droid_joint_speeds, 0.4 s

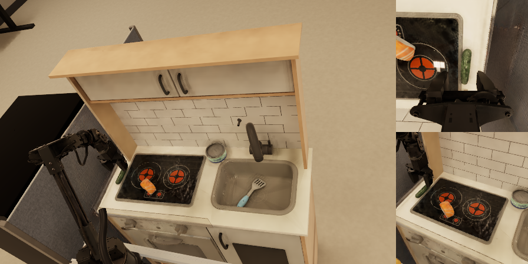R joints 33 35 4 0 50 27, 314 205 125, 2 -2 -100, -9 100 -2, 49. Camera -162 -514 916, 57 42 -70, 32 -90 -29

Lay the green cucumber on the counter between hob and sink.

[0.00, 0.00, -0.01, 0.01, 0.00, -0.02, 0.15]
